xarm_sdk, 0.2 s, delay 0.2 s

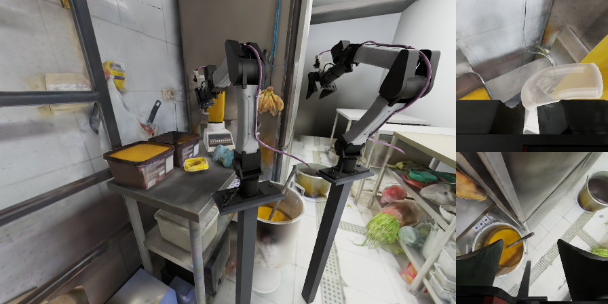R 275 -277 896, 83 -1 -55, -2 -100 0, 87. L 501 280 833, 91 22 -34, 27 -95 12, 14. Camera -411 456 929, 88 -32 -36, -34 -94 0
right.set_servo_cartesian([274.7, -277.3, 896.0, -179.6, -56.4, -1.4])
right.set_gripper_position(850)
left.set_servo_cartesian([500.5, 280.3, 832.9, 160.8, -69.0, 34.0])
left.set_gripper_position(137)

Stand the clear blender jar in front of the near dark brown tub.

right.set_servo_cartesian([274.8, -277.3, 896.1, -179.7, -56.5, -1.4])
left.set_servo_cartesian([500.8, 279.3, 865.7, 154.9, -68.2, 39.9])
left.set_gripper_position(0)
